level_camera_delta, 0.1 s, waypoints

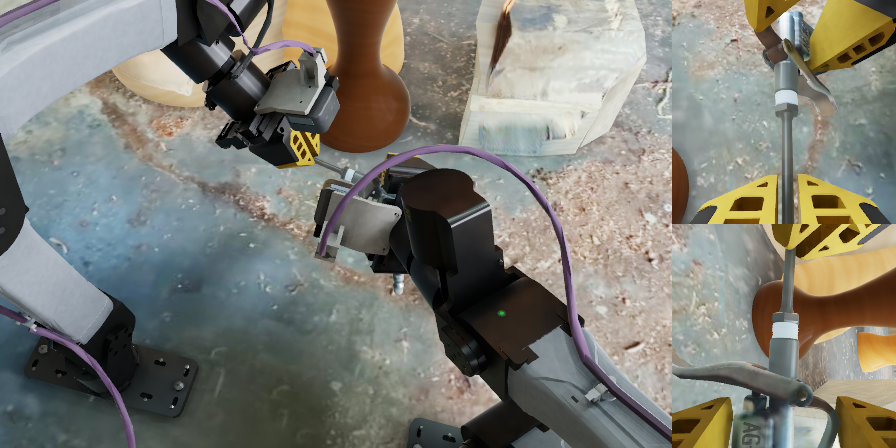R 53 543 354, -29 44 85, 24 -82 51, 48. L -33 532 396, 63 74 -24, -39 3 -92, 5. Camera 708, 0 87 50, 100 0 0

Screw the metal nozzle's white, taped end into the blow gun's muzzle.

R497500499483497511482 L499499499516503494495
